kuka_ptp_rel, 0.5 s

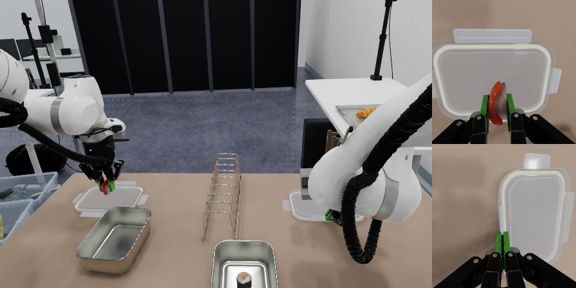R joints 26 2 -11 -151 24 179 -96, 525 -311 27, 43 11 -90, 90 -5 43, 3. L joints -14 23 10 -103 -4 128 2, 648 346 55, -1 0 -100, -5 -100 0, 26. Camera -138 -65 557, 90 7 -42, 5 -100 -5

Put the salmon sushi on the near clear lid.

R: GRIP(0.1)
L: PTP_REL {A1 -0.18, A2 2.01, A3 0.28, A4 0.01, A5 -0.30, A6 1.74, A7 -1.93}
L: GRIP(0.3)
